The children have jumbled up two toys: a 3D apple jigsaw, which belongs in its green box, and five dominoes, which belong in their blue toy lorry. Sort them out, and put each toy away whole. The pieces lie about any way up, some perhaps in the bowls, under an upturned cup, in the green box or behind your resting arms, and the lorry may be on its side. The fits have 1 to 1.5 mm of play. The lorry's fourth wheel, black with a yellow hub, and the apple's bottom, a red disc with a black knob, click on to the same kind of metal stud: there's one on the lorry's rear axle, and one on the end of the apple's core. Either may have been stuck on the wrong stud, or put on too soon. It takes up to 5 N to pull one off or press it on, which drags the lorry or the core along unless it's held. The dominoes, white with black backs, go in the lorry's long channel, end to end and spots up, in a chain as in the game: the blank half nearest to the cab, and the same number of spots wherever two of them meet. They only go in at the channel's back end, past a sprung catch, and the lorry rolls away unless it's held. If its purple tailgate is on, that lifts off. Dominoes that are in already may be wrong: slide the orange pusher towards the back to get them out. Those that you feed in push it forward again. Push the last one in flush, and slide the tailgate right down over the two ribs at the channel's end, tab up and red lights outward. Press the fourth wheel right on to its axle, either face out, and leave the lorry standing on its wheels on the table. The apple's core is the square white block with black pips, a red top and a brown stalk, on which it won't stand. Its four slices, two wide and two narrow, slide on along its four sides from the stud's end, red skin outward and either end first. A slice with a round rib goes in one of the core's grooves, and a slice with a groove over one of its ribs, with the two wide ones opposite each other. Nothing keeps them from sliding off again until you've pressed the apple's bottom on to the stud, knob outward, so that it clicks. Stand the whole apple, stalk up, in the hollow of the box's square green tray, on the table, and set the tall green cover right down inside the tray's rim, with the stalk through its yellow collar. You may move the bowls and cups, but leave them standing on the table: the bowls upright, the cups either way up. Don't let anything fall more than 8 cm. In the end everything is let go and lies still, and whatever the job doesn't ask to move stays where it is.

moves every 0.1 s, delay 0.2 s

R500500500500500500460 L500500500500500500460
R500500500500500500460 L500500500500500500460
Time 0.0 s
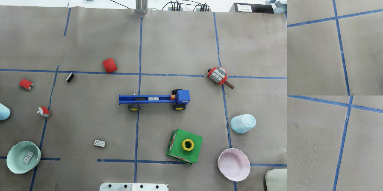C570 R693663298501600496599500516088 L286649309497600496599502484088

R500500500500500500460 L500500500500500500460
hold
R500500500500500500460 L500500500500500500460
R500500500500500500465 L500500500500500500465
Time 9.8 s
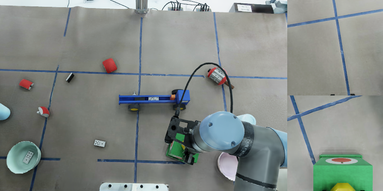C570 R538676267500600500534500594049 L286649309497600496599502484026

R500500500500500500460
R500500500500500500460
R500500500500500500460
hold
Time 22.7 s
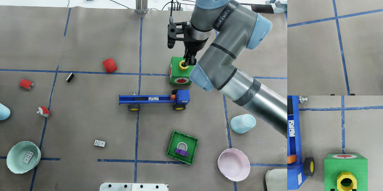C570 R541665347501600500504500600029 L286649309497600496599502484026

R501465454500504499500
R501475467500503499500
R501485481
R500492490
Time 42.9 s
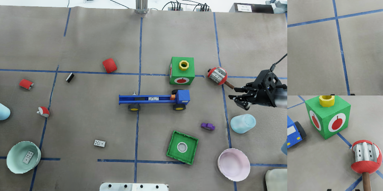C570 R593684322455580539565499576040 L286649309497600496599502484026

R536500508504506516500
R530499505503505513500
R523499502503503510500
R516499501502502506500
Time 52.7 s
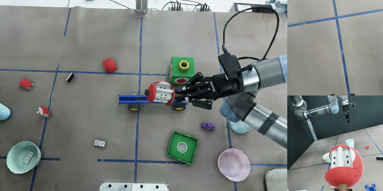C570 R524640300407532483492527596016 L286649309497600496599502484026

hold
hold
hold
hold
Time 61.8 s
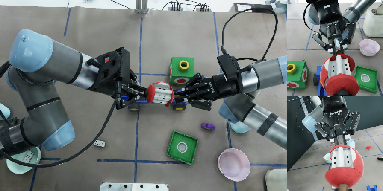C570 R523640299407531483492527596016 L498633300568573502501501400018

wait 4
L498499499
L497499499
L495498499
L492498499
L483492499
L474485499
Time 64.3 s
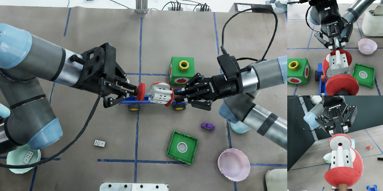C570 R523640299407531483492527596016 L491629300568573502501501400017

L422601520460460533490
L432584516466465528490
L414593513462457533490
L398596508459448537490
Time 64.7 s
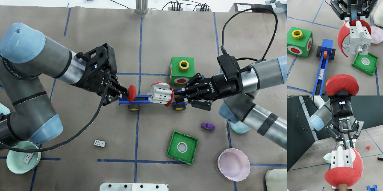C570 R523640299407531483492527596016 L481645304555584497522482404017

L416576505467457530490
L401578500464449535490
L393574494463444538490
L414557494471455531490
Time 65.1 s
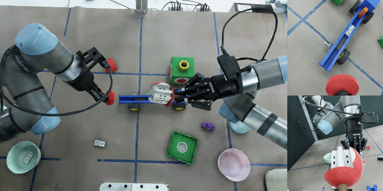C570 R523640299407531483492527596016 L460667307532594485562468428017

L409554489471451533490
L413546486473452533490
L418540485476455531490
L434531486481463526490
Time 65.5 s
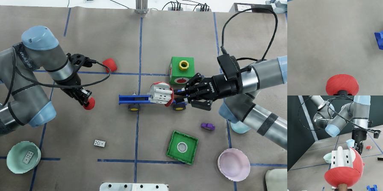C570 R523640299407531483492527596016 L437682306514594470592477468017

L454520490487474518490
L473511494492484511490
L485506497496492506490
L493503499498496503490
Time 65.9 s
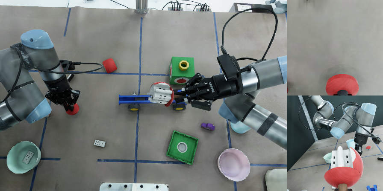C570 R523640299407531483492527596016 L421690303504590457600496502017

L496502499
L498501500
hold
hold
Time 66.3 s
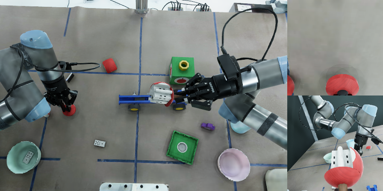C570 R523640299407531483492527596016 L418691303503589455600500507017

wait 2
L500501500
L500502500
L500503500
L501503500
L501504499
L501504499
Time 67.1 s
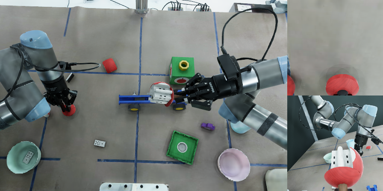C570 R523640299407531483492527596016 L418691303503589455600500507017

L501505499
L501505499
L501505499
L501505499
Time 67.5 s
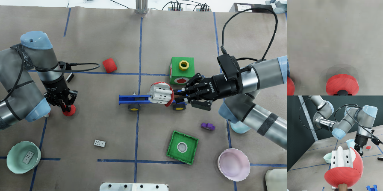C570 R523640299407531483492527596016 L418692303503589455600500507017

L501504499
L501504499
L502504499
L502504499
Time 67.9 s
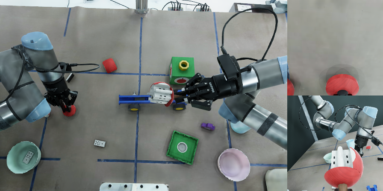C570 R523640299407531483492527596016 L418693303503589455600500507017

L502505499
L502505499
L502504499
L502504499
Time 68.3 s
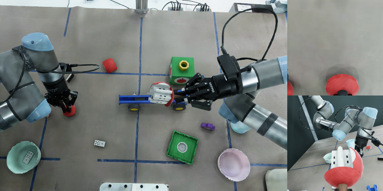C570 R523640299407531483492527596016 L418694303503589455600500508017

L502504499
L502504500
L502504500
L502504500
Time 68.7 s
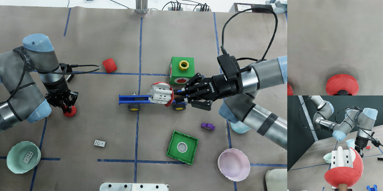C570 R523640299407531483492527596016 L418695303503589455600500508017

L502504499
L502504499
L502504499
L502503499
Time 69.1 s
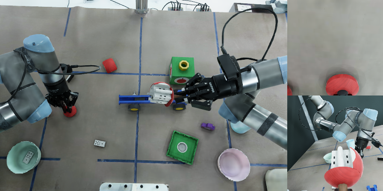C570 R523640299407531483492527596016 L417696303503589455600500508017

L502503499
L503502499
L503501500
L500500500
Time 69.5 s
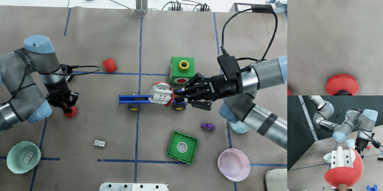C570 R523640299407531483492527596016 L417697303503589455600500508017

hold
L500499500
hold
L500499500500500500514
L500499500500500500513
L500499500500500500513
L500499500500500500513
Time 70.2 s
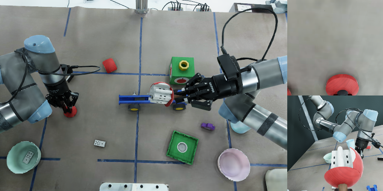C570 R523640299407531483492527596016 L417697303503589455600500507017

L500499500500500500509
hold
hold
hold
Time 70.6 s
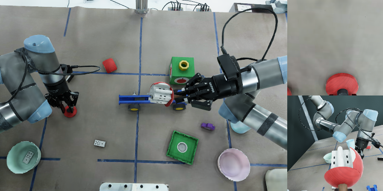C570 R523640299407531483492527596016 L417697303503589455600500507031

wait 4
L500485506
L499470513
L499454513500500500519
L501443512500500500519
L501453508500500500519
L501466504500500500519
L501480502500500500507
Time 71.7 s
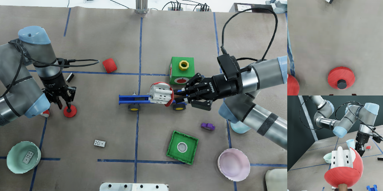C570 R523640299407531483492527596016 L417688306503589455600501508036

L501489501
L502494501
L502497501
L502498501
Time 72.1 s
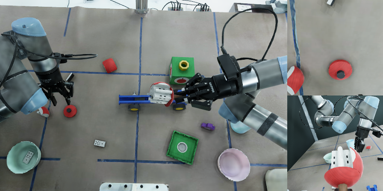C570 R523640299407531483492527596016 L417681306503589455600501508050

L501500500
hold
hold
hold
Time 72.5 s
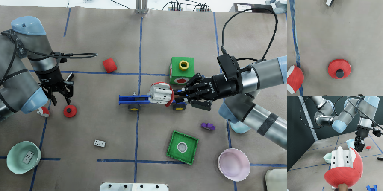C570 R523640299407531483492527596016 L417681306503589455600501508050

L498502500501499500500
L493504502502497503500
L485507505504493506500
L475510509506489511500
L466513513509485515500
L457515518512480518500
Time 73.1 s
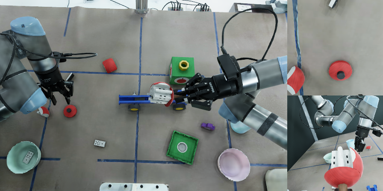C570 R523640299407531483492527596016 L416681307502590457599502510050

L449516522515476520500
L443516526518472521500
L439515530521468522500
L437513532524466521500
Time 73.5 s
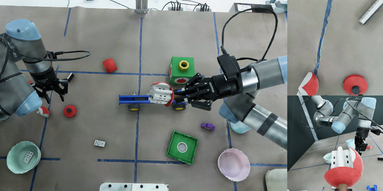C570 R523640299407531483492527596016 L407685311496594465596514526050

L436510534526464520500
L437507535527463518500
L438504535528464516500
L442500534528465514500
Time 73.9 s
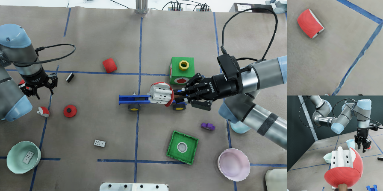C570 R523640299407531483492527596016 L393688319486597481581522554050

L446498531527467511500
L452496528525470509500
L459495524522474507500
L467494520518479505500
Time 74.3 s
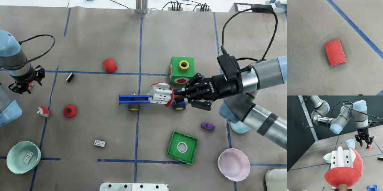C570 R523640299407531483492527596016 L379689327478597499560515579050

L475495514514484503500
L484496509509490502500
L490498505505494501500
L494499503503497501500
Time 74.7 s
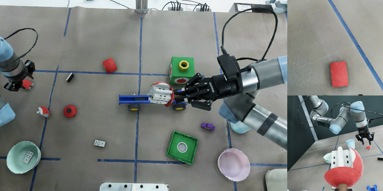C570 R523640299407531483492527596016 L371688333473596510543503590050

L496500501
L497500500
L498500500
hold
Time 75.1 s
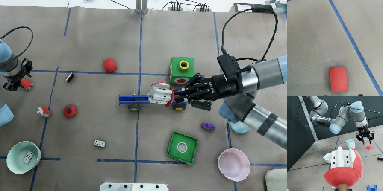C570 R523640299407531483492527596016 L370687334472595512540500592050

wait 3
L499506499
L498510500499499500500
L497514500
L495517500
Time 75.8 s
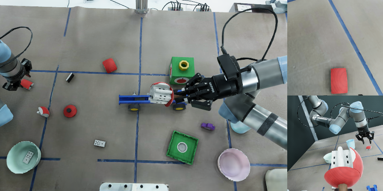C570 R523640299407531483492527596016 L369687334471595513540500592050

L496516501500498499500
L497516501
L497513501
L497512501
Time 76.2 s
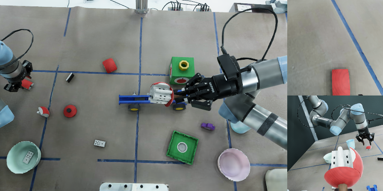C570 R523640299407531483492527596016 L368691334471595512539500592050

L497511501
L497511501
L497510501
L497509501
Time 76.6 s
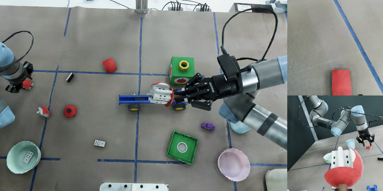C570 R523640299407531483492527596016 L367694334472595512538500593050

L498508502
L498507502
L498507502
L499506502
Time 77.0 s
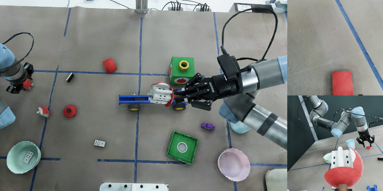C570 R523640299407531483492527596016 L366696334472595512538500593050

L499505501
L499505501
L499505501
L499504501
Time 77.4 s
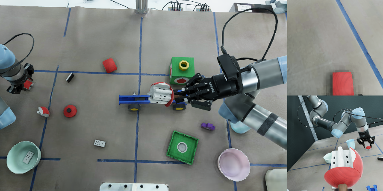C570 R523640299407531483492527596016 L366697334472595512538500593050

L499504502
L499504502
L499504502
L499504501
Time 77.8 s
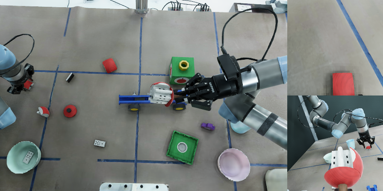C570 R523640299407531483492527596016 L365698334472595512538500593050

L499504501
L499504501
L500504501
L500503501
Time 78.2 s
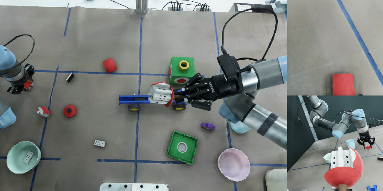C570 R523640299407531483492527596016 L365699335472595512538500593050

L500502501
hold
hold
hold
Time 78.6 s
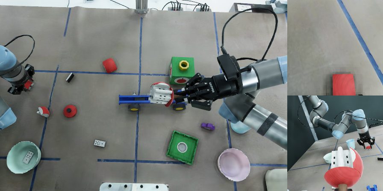C570 R523640299407531483492527596016 L365700335472595512538500593050

L501501501
L500502501
L500502500
L500502500
L500502500
L500502500
L500502500
L500502500
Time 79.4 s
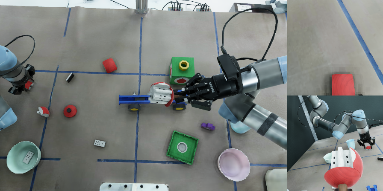C570 R523640299407531483492527596016 L365701335472595512538500593050

L500503500
L500503499
L500503499
L500502499
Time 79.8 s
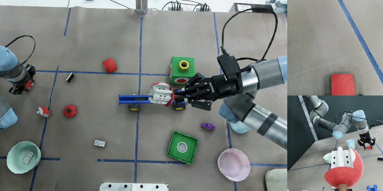C570 R523640299407531483492527596016 L365701335472595512538500593050

L500502500
L500502500
L500502500
L500502500
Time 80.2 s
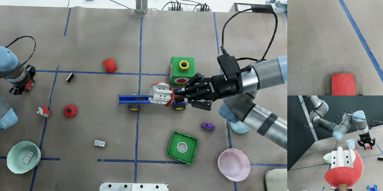C570 R523640299407531483492527596016 L365702335472595512538500593050

L500502500
L500502500
L500503500
L500503500
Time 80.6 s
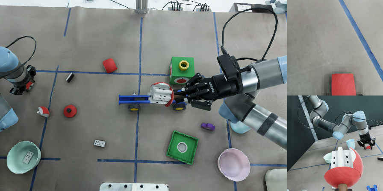C570 R523640299407531483492527596016 L365702335472595512538500593050

L500502499
L500500500
hold
L500499500
L500498499
L500497499
L500496499
L500496499
L499497499
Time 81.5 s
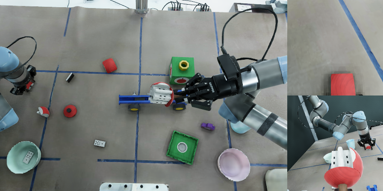C570 R523640299407531483492527596016 L365703335472595512538500593050

L499498500
L498498500
L498498500
hold
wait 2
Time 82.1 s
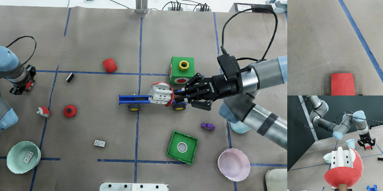C570 R523640299407531483492527596016 L365702335472595512538500593050

hold
hold
L501501500
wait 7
L500500500500499500460
L500500500500499500460
L500500500500499500460
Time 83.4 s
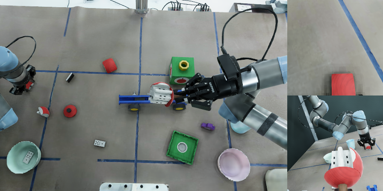C570 R523640299407531483492527596016 L365702335472595512538500593050

hold
L499500499500500500463
L499500499500500500466
L499500500500500500466
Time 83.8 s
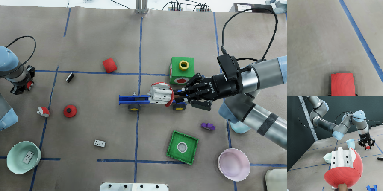C570 R523640299407531483492527596016 L365702335472595512537500593035

L500500500500500500466
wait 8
L501485499
L502469499500501500490
L511460497498506500490
L519455496497510500490
L531455493494515500490
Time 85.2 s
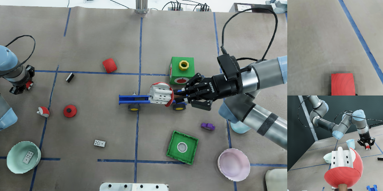C570 R523640299407531483492527596016 L366699335472595511537500593035

L540456490493520500490
L534467492494516500490
L526477495496512499490
L516487497498507499490
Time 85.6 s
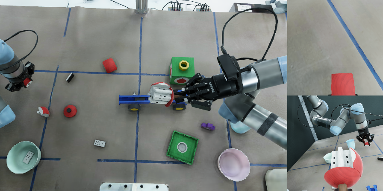C570 R523640299407531483492527596016 L371689333473596510547504588035

L509493498499504499490
L505497499
L503498500
L502499500
